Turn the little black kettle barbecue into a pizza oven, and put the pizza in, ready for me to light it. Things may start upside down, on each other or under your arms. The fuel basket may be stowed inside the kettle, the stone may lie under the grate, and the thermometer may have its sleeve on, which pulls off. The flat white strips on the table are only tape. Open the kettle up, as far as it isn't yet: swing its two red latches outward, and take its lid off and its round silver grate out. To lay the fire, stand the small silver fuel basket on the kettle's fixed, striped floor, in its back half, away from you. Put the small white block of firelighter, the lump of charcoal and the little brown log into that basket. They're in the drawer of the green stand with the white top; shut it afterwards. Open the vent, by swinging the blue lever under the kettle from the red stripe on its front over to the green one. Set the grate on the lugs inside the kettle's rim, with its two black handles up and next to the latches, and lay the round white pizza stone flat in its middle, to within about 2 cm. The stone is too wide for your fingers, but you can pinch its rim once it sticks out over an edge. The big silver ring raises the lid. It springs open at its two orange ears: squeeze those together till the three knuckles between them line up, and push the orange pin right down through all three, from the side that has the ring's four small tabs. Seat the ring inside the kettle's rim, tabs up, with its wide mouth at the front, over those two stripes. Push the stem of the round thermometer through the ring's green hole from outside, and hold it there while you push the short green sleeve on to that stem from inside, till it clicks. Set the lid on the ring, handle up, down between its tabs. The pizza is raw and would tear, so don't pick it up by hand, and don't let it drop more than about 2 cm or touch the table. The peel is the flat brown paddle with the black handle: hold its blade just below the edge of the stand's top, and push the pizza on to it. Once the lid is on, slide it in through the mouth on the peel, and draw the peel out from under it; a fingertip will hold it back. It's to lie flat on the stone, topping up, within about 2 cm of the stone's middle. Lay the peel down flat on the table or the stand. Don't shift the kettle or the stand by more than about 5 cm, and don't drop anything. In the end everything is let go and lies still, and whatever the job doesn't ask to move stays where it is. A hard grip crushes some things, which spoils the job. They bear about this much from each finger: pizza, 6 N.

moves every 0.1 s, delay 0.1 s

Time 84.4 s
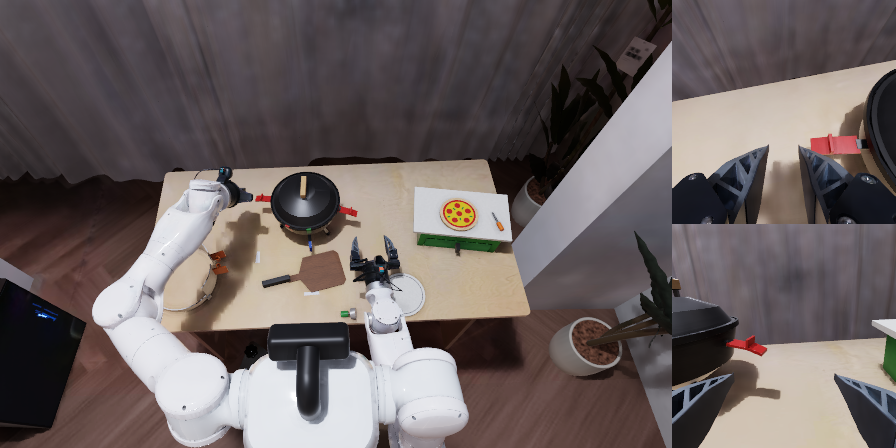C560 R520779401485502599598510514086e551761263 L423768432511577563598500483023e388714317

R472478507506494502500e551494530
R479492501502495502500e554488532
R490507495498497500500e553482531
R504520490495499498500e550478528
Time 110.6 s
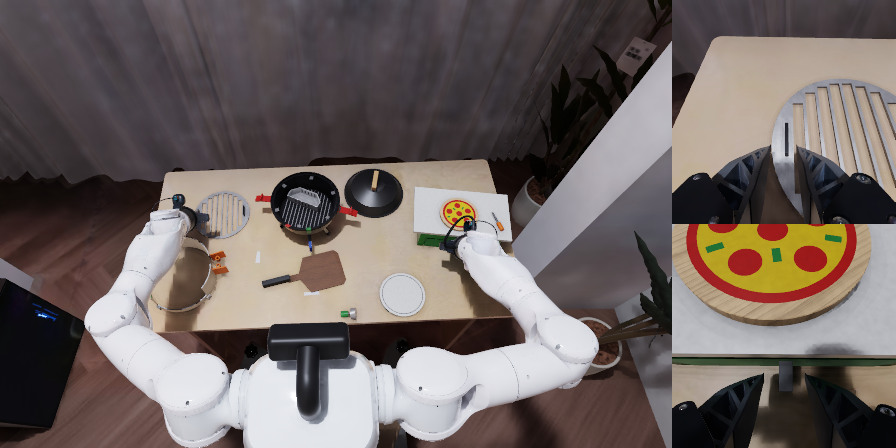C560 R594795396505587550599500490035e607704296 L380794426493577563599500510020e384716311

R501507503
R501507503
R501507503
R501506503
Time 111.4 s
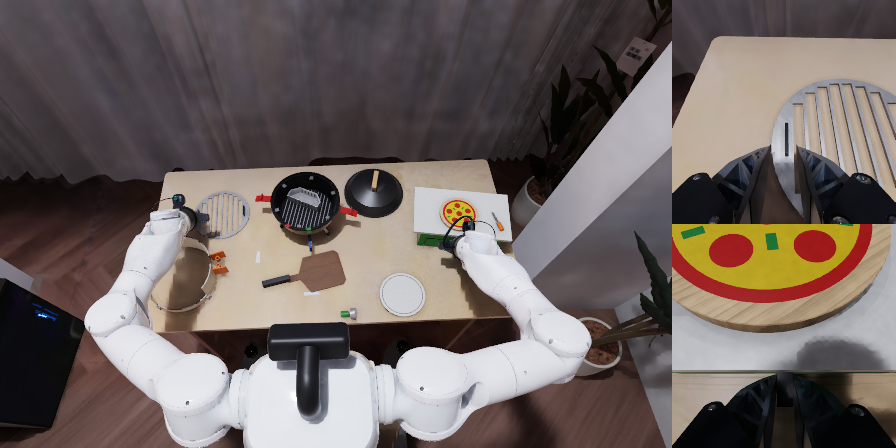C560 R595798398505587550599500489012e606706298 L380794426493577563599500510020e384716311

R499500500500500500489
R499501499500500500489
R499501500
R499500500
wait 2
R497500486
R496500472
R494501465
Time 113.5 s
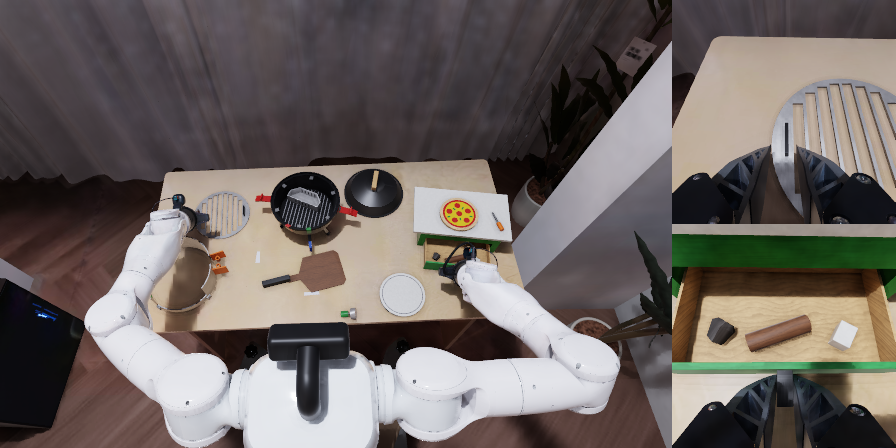C560 R593798376506586550599500489012e611697284 L380794426493577563599500510020e384716311

R498500494499500500523
R499501497499500500523
R499500499500500500518
hold
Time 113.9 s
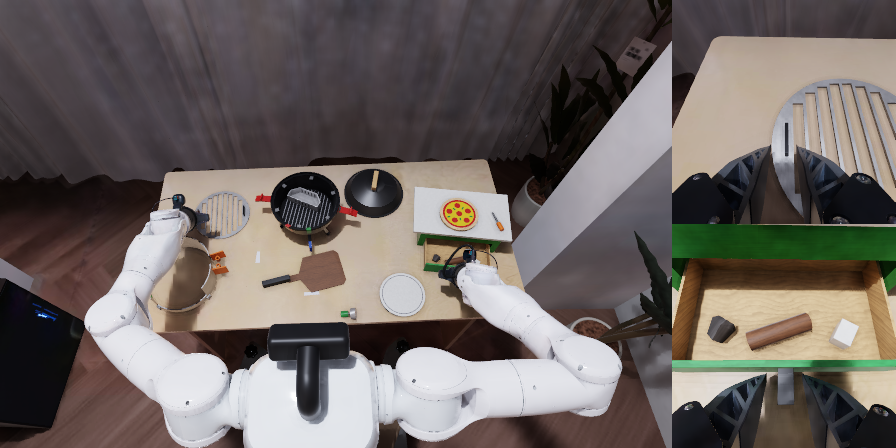C560 R592798375506587550599500489033e611697283 L380794426493577563599500510020e384716311

hold
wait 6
R500477497498499500500
R500454495496497500500
R500451512489492499500
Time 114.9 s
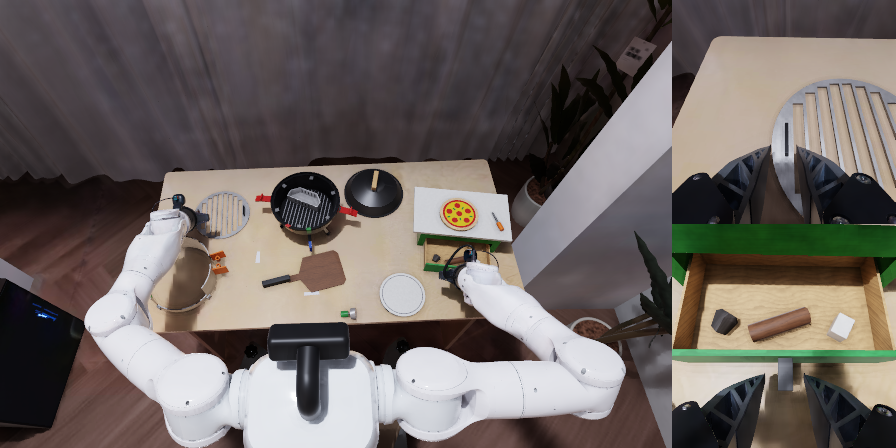C560 R592789372504591542600498493033e610697285 L380794426493577563599500510020e384716311

R499465523481487498500
R500484536480486498540
R507498539481487499540
R503502525489493500530
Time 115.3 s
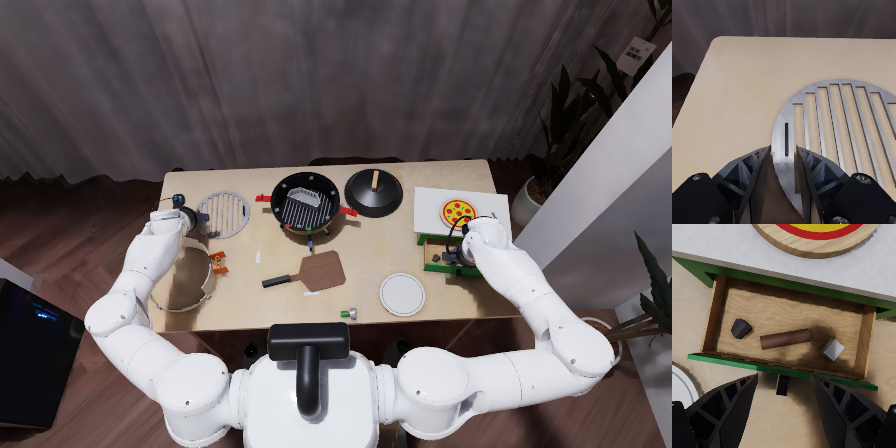C560 R589786381499598519599499511069e606696298 L380794426493577563599500510020e384716311

R512506518487492498511e477457559
R516510520484490497500e465460570
R519508518486491496500e465469561
R521503514491495495500e472482541
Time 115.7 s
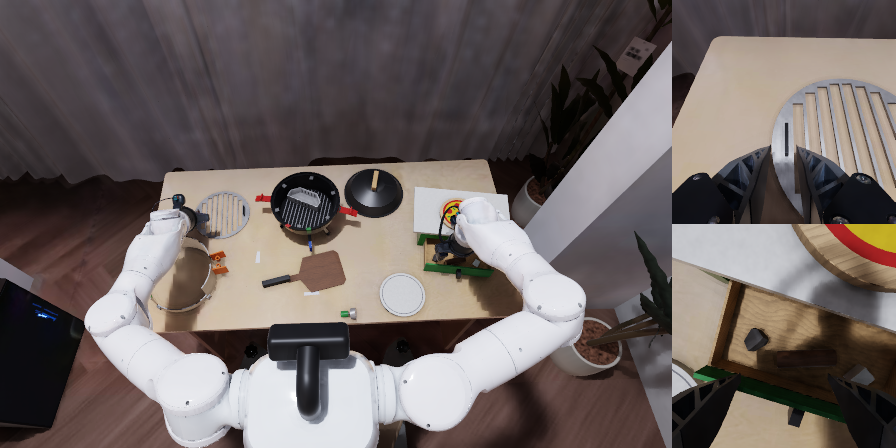C560 R590791387498600501597501523075e599689315 L380794426493577563599500510020e384716311

R512501506497499497500
R504500502
R501498501
R499498501
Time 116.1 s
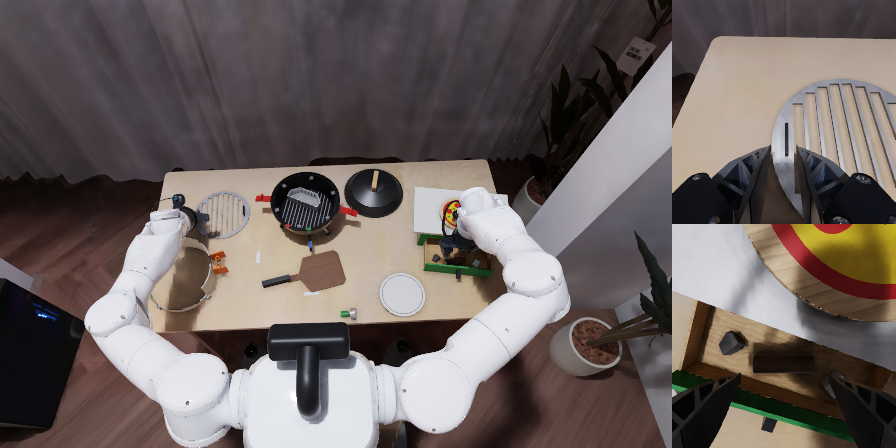C560 R593791387500600500597500524075e594686321 L380794426493577563599500510020e384716311

R499498501
R499499502
R499498502
R500498502
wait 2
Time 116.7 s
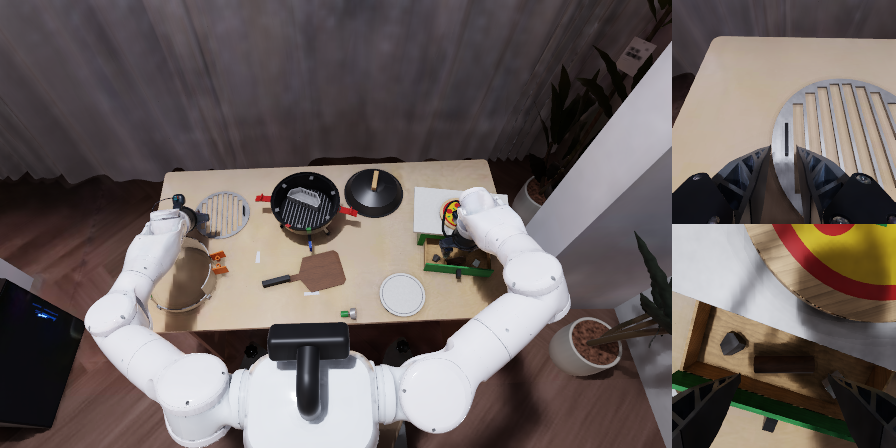C560 R592791387500600500597500524075e594687321 L380794426493577563599500510020e384716311

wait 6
R499509499
R499516499500501500500
R499519497499502500500
R500512498e492497509
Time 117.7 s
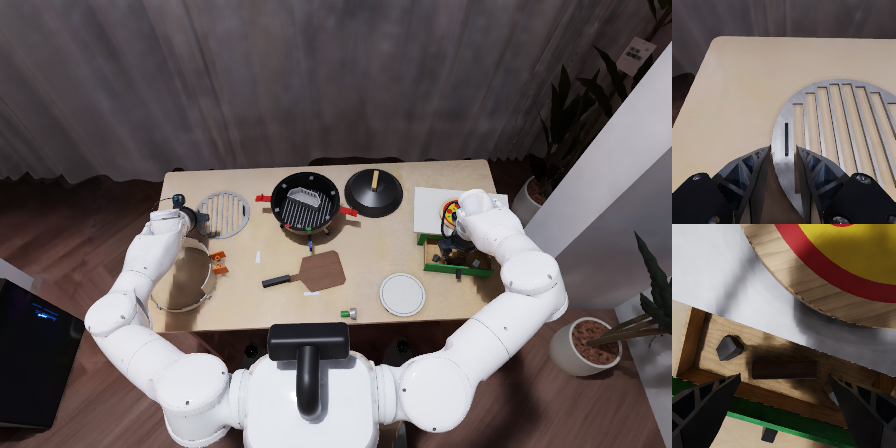C560 R592795388500600500597500522075e593687322 L380794426493577563599500510020e384716311

R500510499e491495510
R503508499
R502509499
R500510499
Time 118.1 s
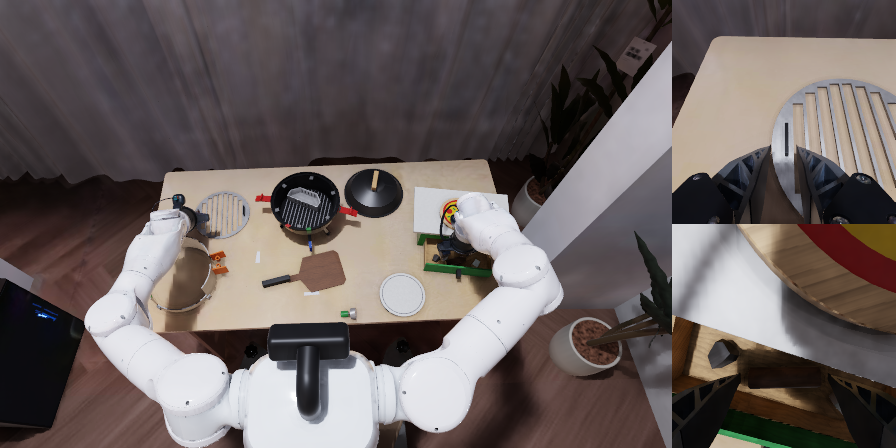C560 R592798388500600500598500522075e590687325 L380794426493577563599500510020e384716311

R499510498e492498508
R499509498e491497509
R503506499
R502503500500500500460
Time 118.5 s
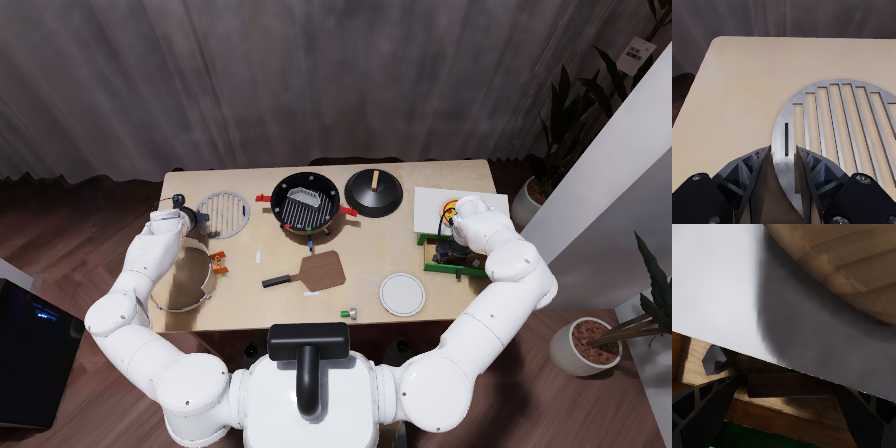C560 R592801388500600500598500522075e588687327 L380794426493577563599500510020e384716311

R500503499500500500460
R500502498500500500460
R500502498500500500460
R499502498500500500460
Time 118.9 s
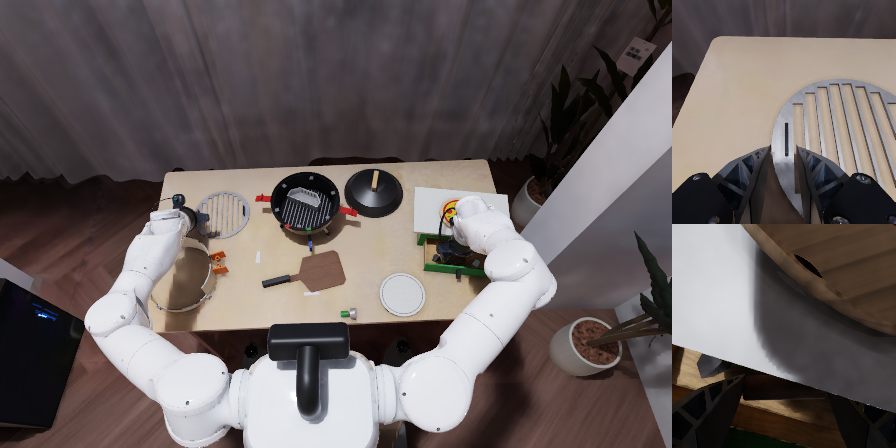C560 R592802388500600500598500522063e588687328 L380794426493577563599500510020e384716311

R499502498
R499502498
R499502498
R499502498
R499502498
R499502498
R499502498
R499502498
R499502498
R499502498
R499502498
R499502498
R499502498
R496477500502502501490
R493452501504504501490
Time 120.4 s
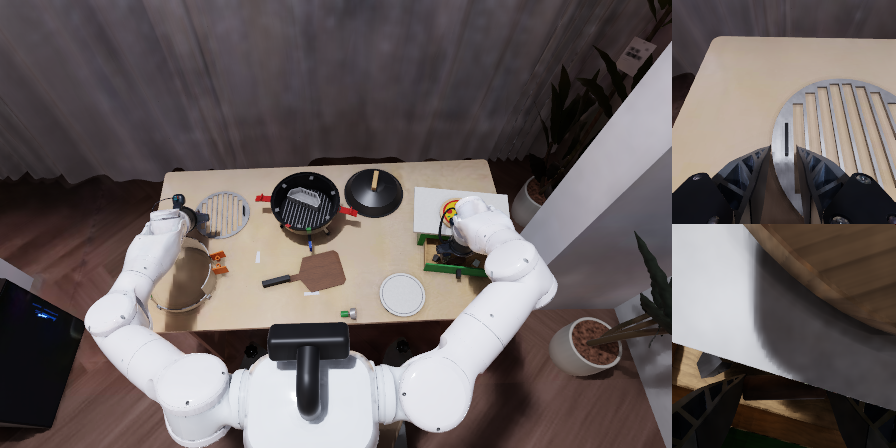C560 R592796387501600501598499520063e590683324 L380794426493577563599500510020e384716311

R478442513509506502490
R462447519512507502490
R449456523511506502490e496472495
R445462525510505503490e486473505
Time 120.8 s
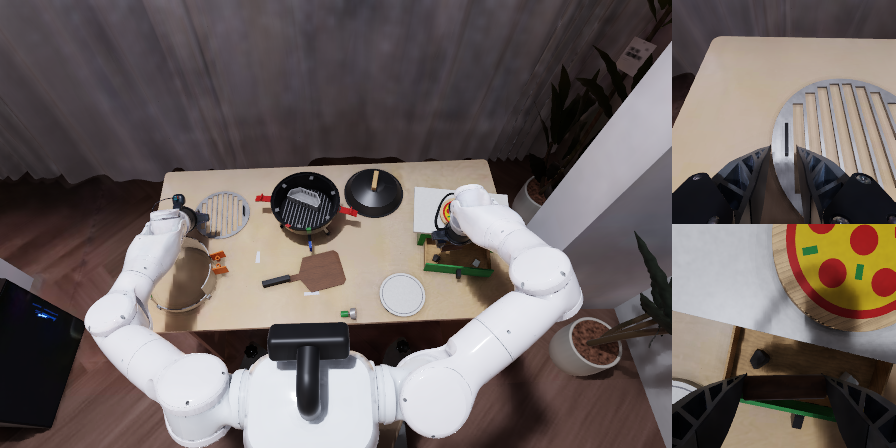C560 R580779393499599514600500510063e592675320 L380794426493577563599500510020e384716311

R444470525508505501490
R444475524508505501490
R440479526508504502490
R440481526507504502490
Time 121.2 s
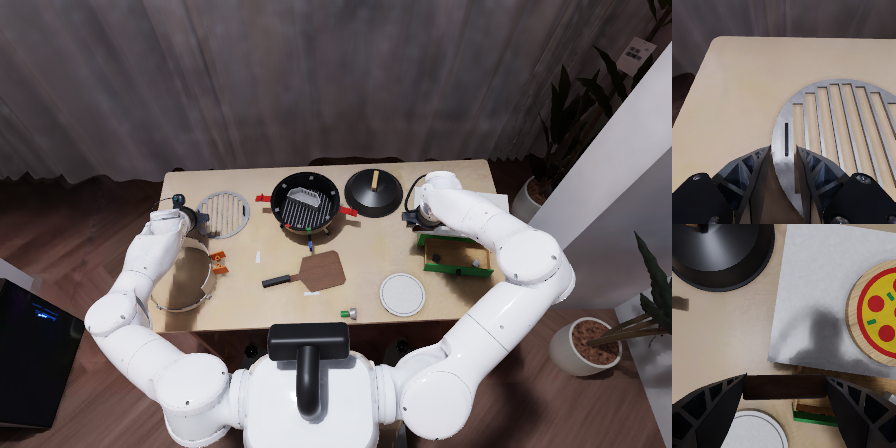C560 R554767404498596527600502501063e583667326 L380794426493577563599500510020e384716311

R439485526507503502490
R439488526507503502490e475506522
R439490526506504502490e474513523
R436492526506504503490
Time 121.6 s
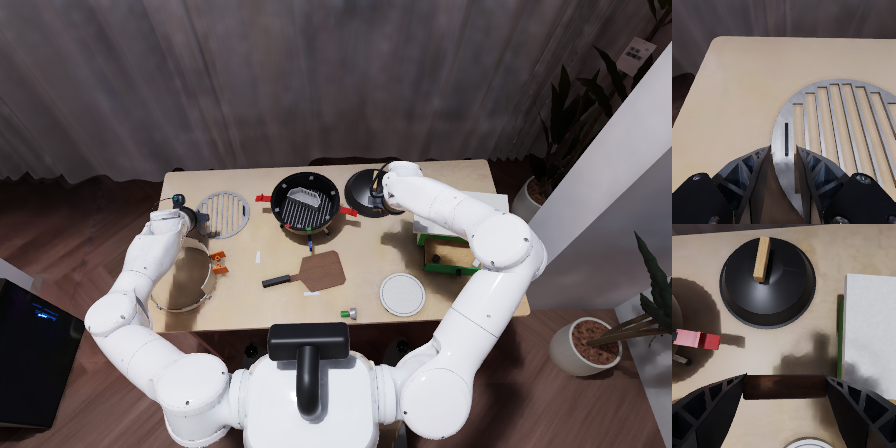C560 R529762415497593536600505495063e571668334 L380794426493577563599500510020e384716311

R436495527507504503490
R438497526507504503490e466522523
R438500526507505503490e466531522
R436503526507505504490
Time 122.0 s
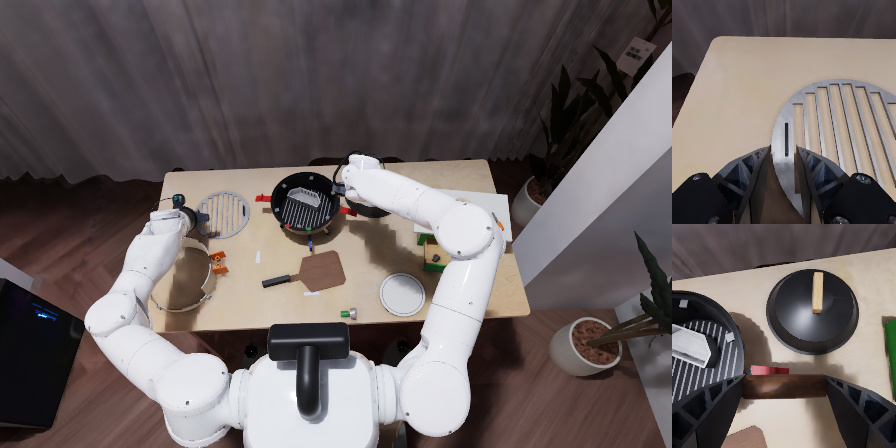C560 R504760425497588547599509489063e555676342 L380794426493577563599500510020e384716311

R435508525507504504490
R439510526507505504490e451536513
R442518525509506505490e451544508
R442526522509507507490
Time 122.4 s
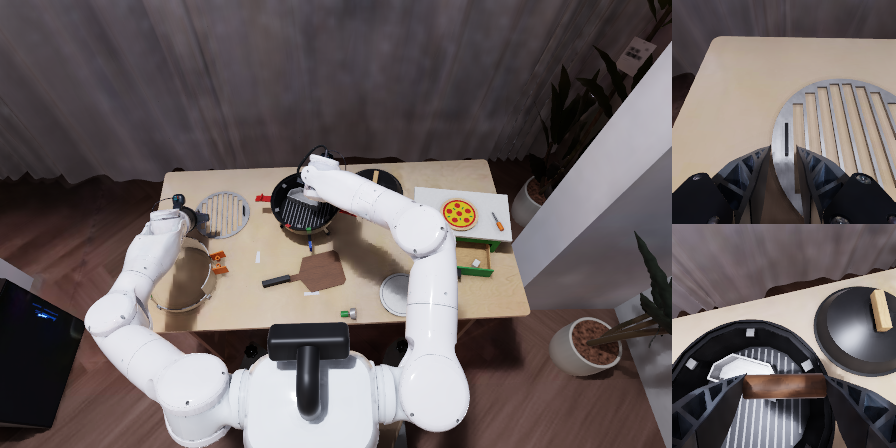C560 R480765436496581558597517484063e537688346 L380794426493577563599500510020e384716311

R457534515508506506490
R472537511508506505490
R490531506506505503490
R495523500503503502490
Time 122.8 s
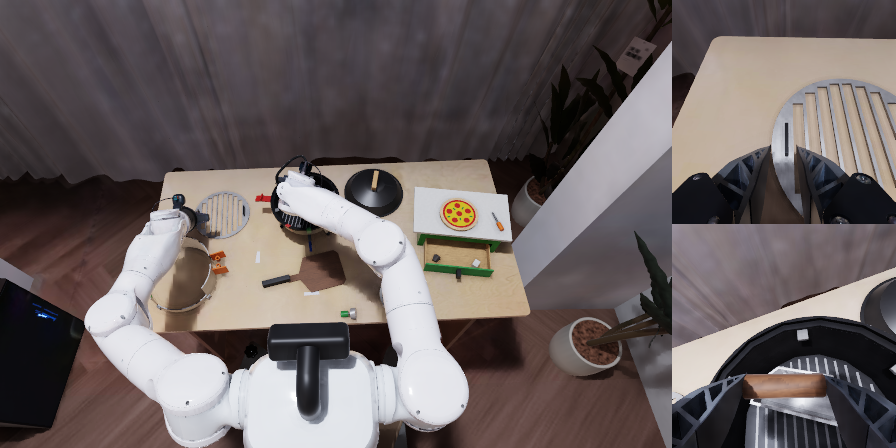C560 R469776439494575566595525479063e525699345 L380794426493577563599500510020e384716311

R501511501
R500505500
hold
hold
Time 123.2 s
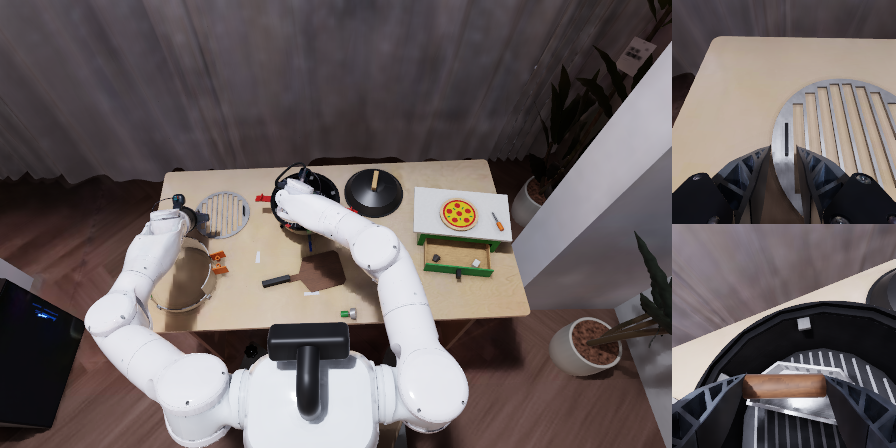C560 R469778440495574567594526478063e523702345 L380794426493577563599500510020e384716311

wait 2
R499506499
R499509499
R499510499
R500508500
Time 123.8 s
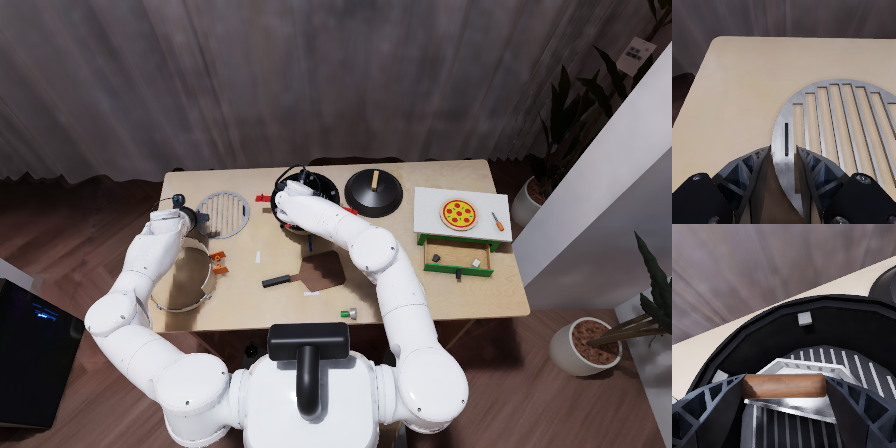C560 R469781439495574567594526478063e522704344 L380794426493577563599500510020e384716311

R500508500
R500509500
R500508500
R500506500
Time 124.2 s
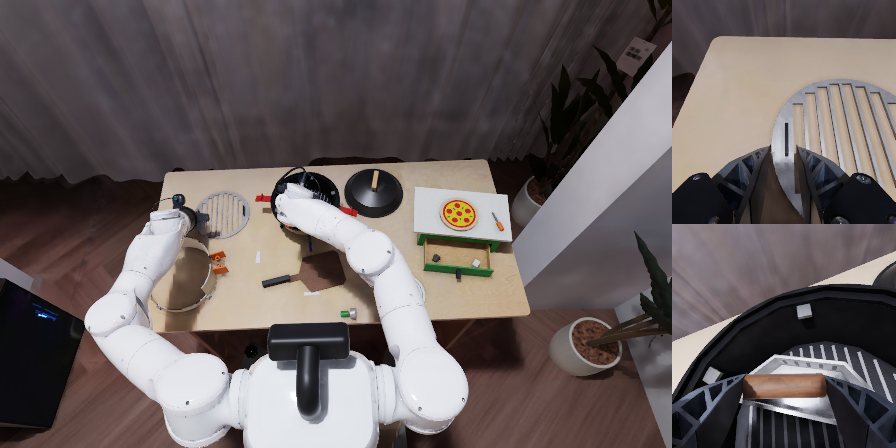C560 R468784439495574567594526478063e521706343 L380794426493577563599500510020e384716311

R500502500500501500514
R500501500500501500509
R500500500500501500508
hold
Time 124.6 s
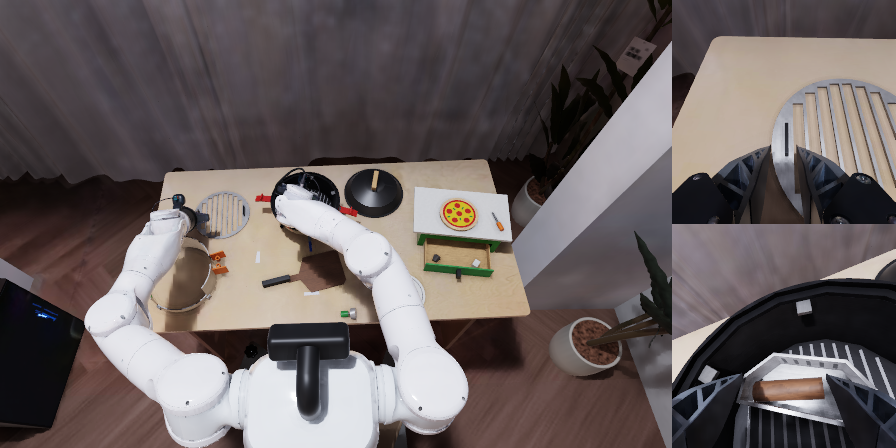C560 R468784440495574567594526478072e521706343 L380794426493577563599500510020e384716311

hold
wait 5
R501478492
R501457483
R513445483495500499500
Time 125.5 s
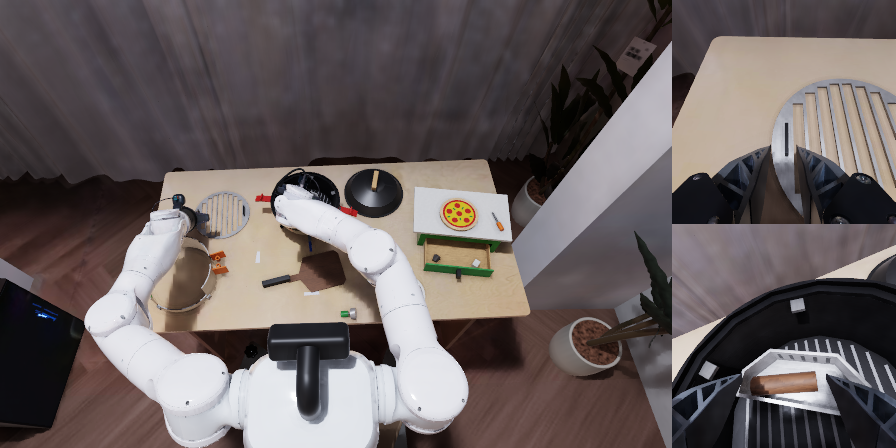C560 R470775435497576565594525475072e528699345 L380794426493577563599500510020e384716311

R525451482490501498500
R545465483491503498500
R553479480492503498500e556489498
R560492476492502498500e560499493
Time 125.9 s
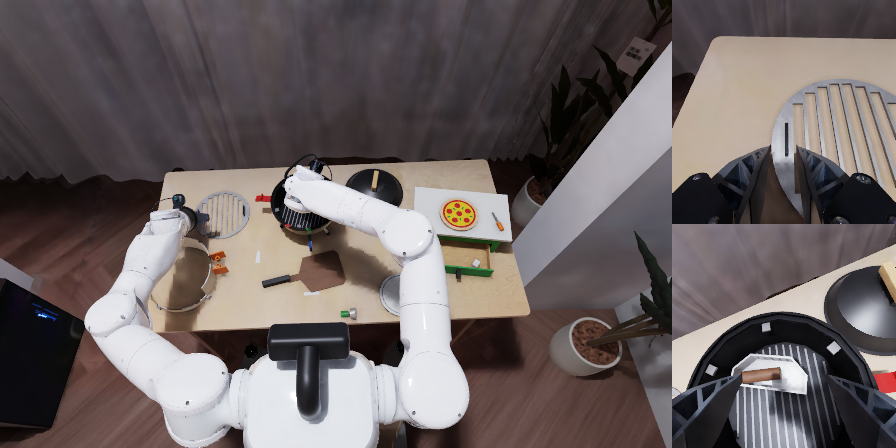C560 R487764429503583555593517469072e544689346 L380794426493577563599500510020e384716311

R556497475493502500500
R558500475494501499500
R559499476494501498500
R561502476494502498500e549504478
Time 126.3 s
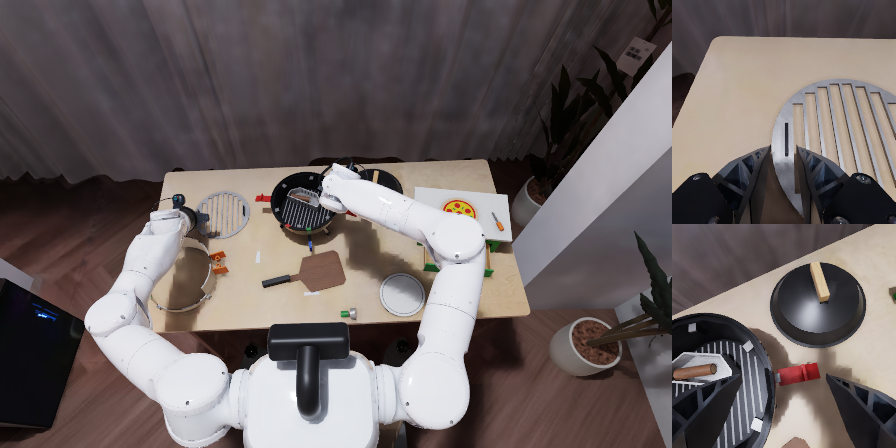C560 R514764418506589546593512464072e568689340 L380794426493577563599500510020e384716311

R560503476495502498500e547507475
R559506475495502499460
R559507475495501499460
R561508476495501499472
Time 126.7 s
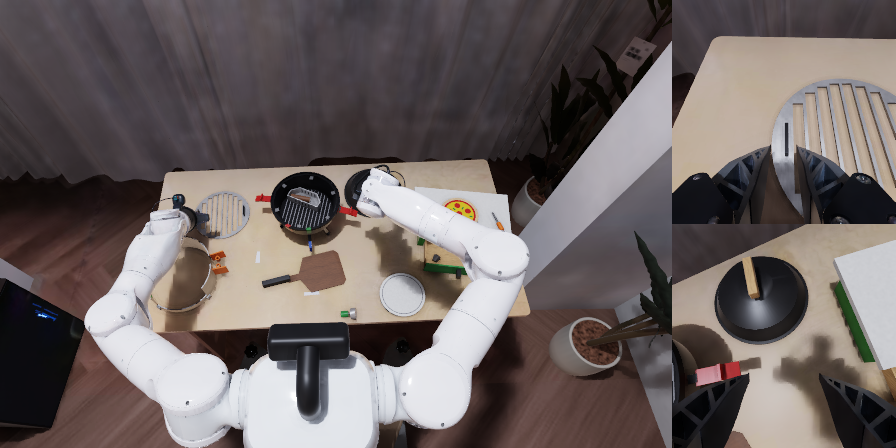C560 R539766409509592539592507461037e585689330 L380794426493577563599500510020e384716311

R560508477495502498491
R560509477495502498500
R560510477495502498500e526508468
R561512476495503498500e523509468
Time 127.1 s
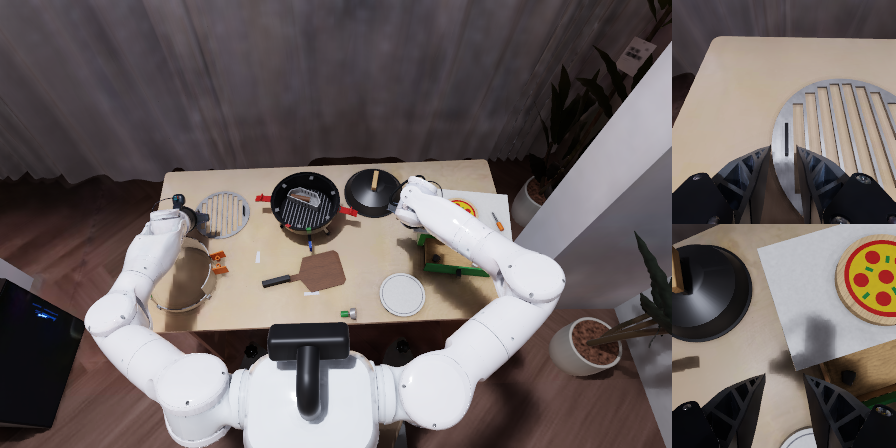C560 R561770401512594533591502459032e596690319 L380794426493577563599500510020e384716311

R558515475494503499500
R558516476494502499500
R561518476493503498500
R560521476492503497500
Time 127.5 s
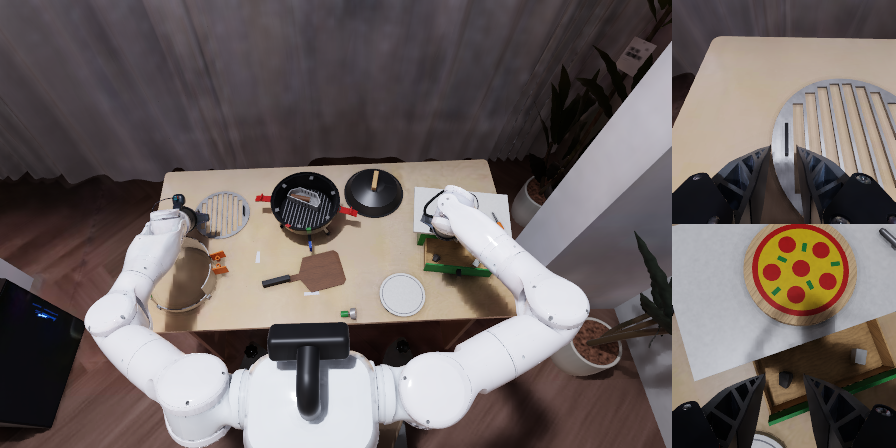C560 R588777391516596522590495456032e603693309 L380794426493577563599500510020e384716311

R558524477492503497500
R547527481492504497500
R537528484491505497500
R520523491493503498500
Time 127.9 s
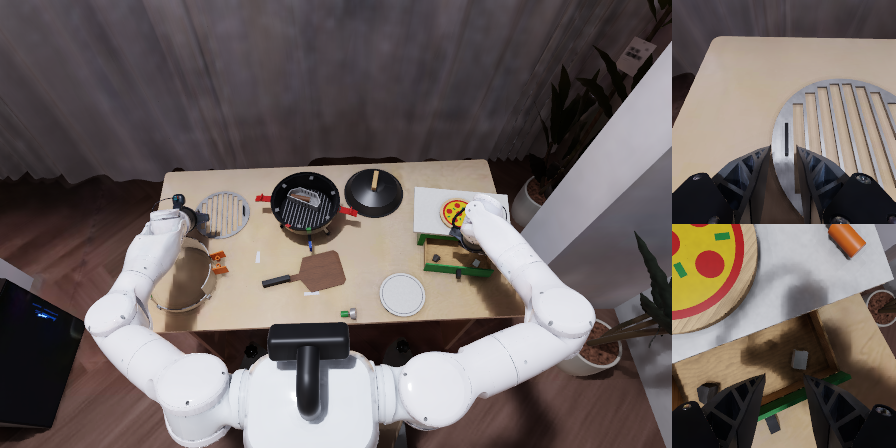C560 R605787385521597511587487452032e604695307 L380794426493577563599500510020e384716311

R511517495495502499500
R503509497
R501504498e500505499
hold
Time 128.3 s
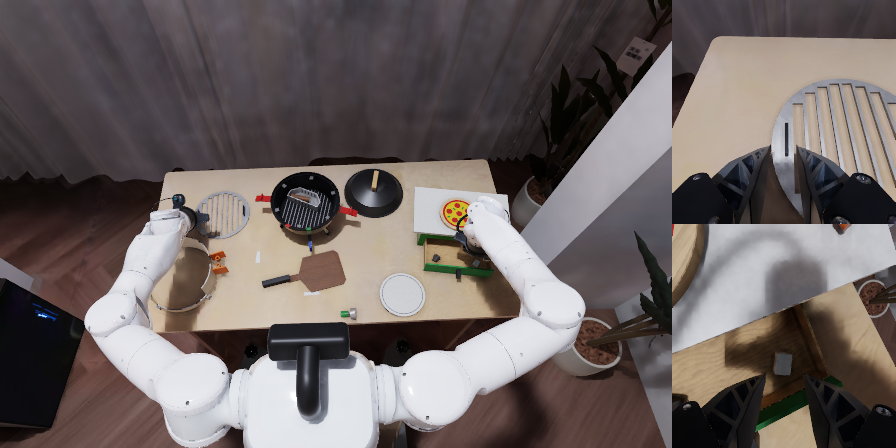C560 R606790384521597507586485452032e602696309 L380794426493577563599500510020e384716311

hold
hold
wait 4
R502507501
R504515501
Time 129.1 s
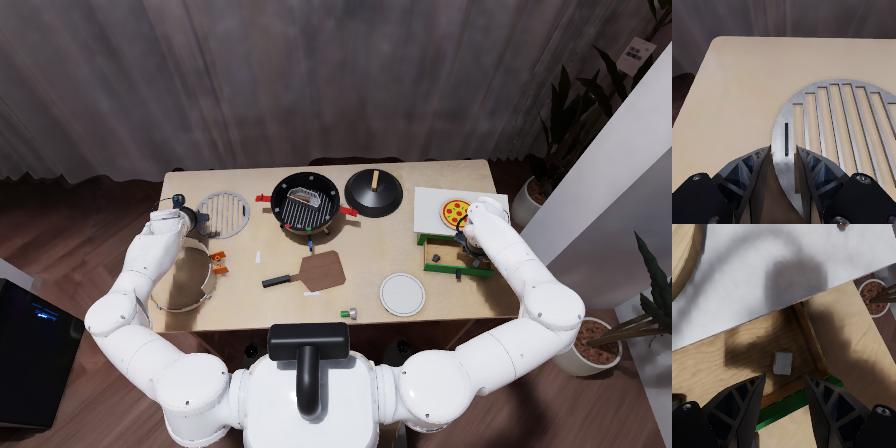C560 R607792384521597508586485452032e602697310 L380794426493577563599500510020e384716311

R503513500
R502511499
R502511501
R502512500
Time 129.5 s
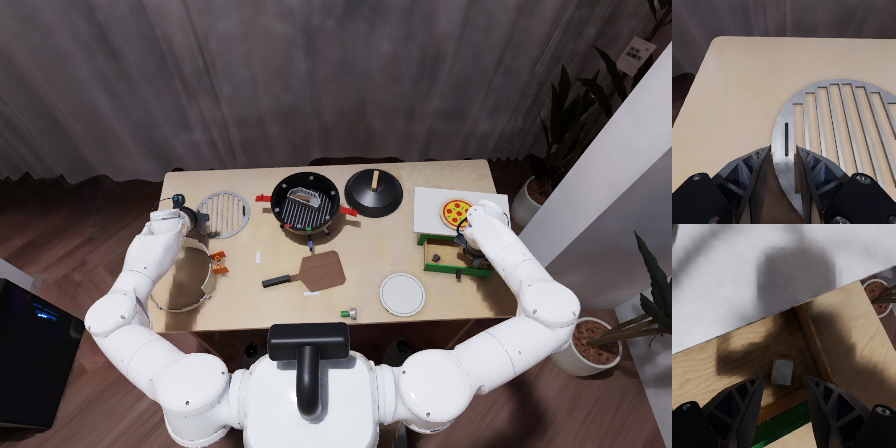C560 R608796385521597507586485452032e601699311 L380794426493577563599500510020e384716311

R502507500
R501506500
R501507501
R501508500
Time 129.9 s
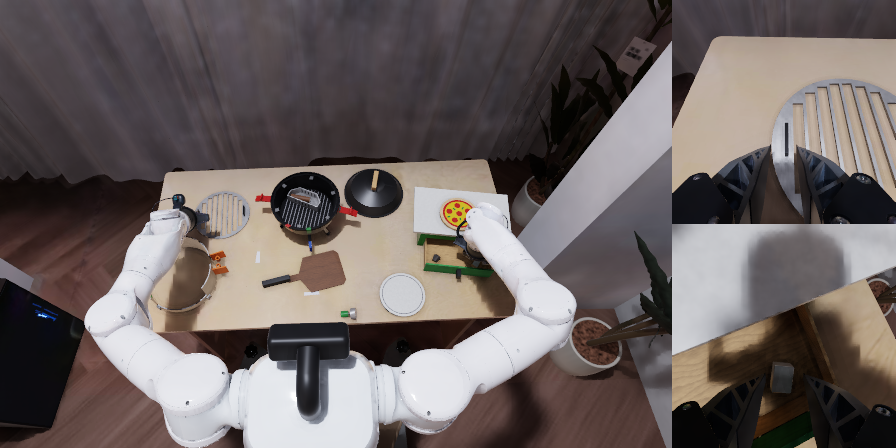C560 R609799385521597507586485452032e601700312 L380794426493577563599500510020e384716311

R501508500
R501508500
R501505500500500499468
R500502500500500499468
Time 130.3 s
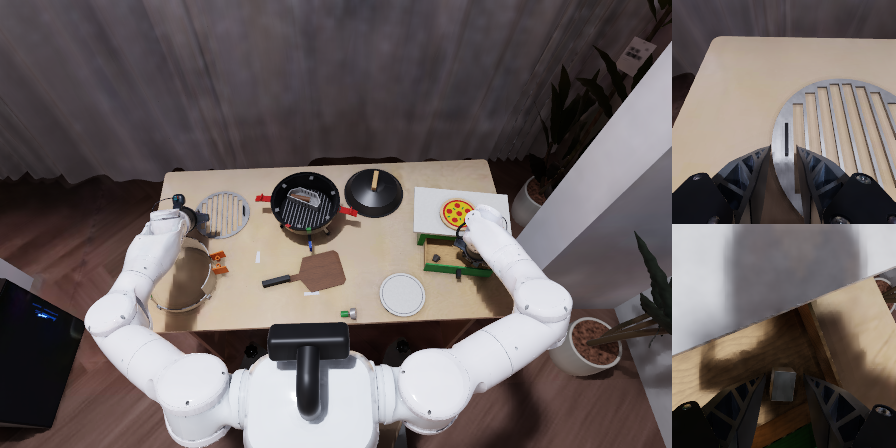C560 R609801385522597507586484452020e600701313 L380794426493577563599500510020e384716311

R499501500500499500481
R499501500500499501482
R499501500500500500482
R499501500500500500482
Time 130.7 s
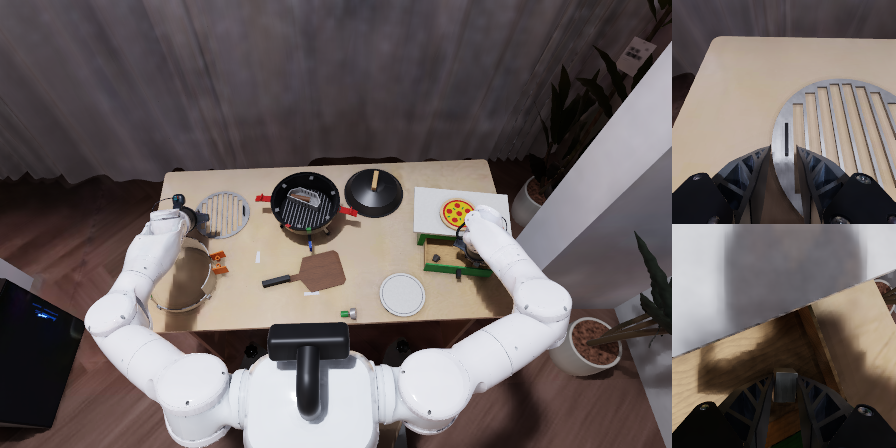C560 R609801385522597508586484452018e600700312 L380794426493577563599500510020e384716311

hold
R498501500
R498501499
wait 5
R496476501501496503490
R493450503502491505490
R480439515507486506490
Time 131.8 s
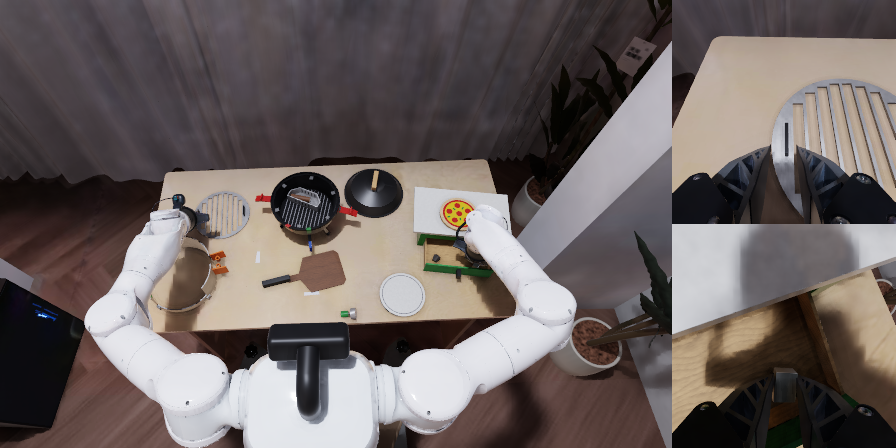C560 R607790385517598510591489460018e603697309 L380794426493577563599500510020e384716311

R462444522509482508490
R449455524509482508490
R447461526509484507490
R443468526508485506490
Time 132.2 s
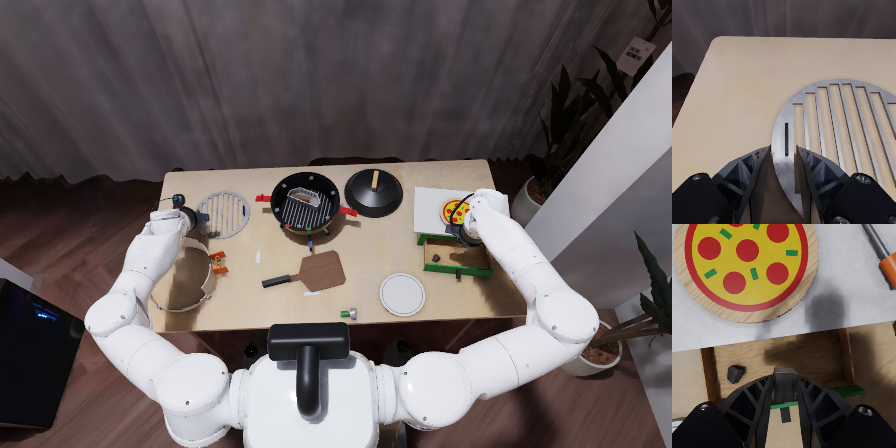C560 R589775391503598521598501481018e604693306 L380794426493577563599500510020e384716311

R442471528508486505490
R440475528507487504490
R440477527507488503490
R438480527508488504490
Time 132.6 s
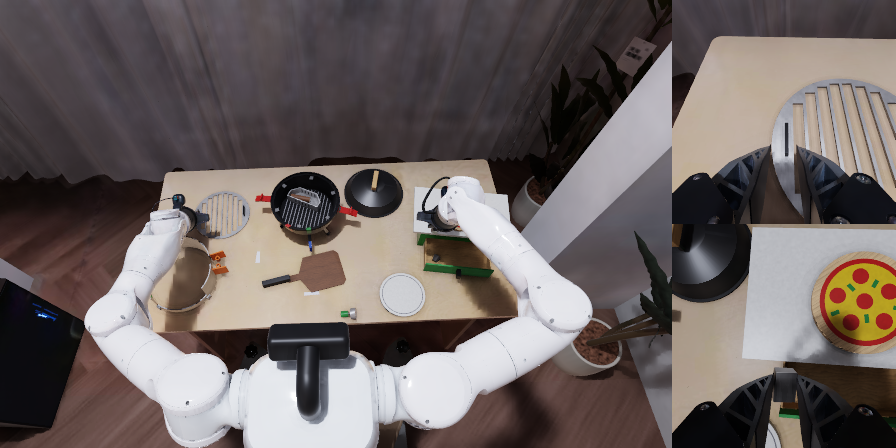C560 R562765402490595531600510502018e600692314 L380794426493577563599500510020e384716311

R438483528508488504490
R439486527508489503490
R439489527508489502490
R439492527508489503490
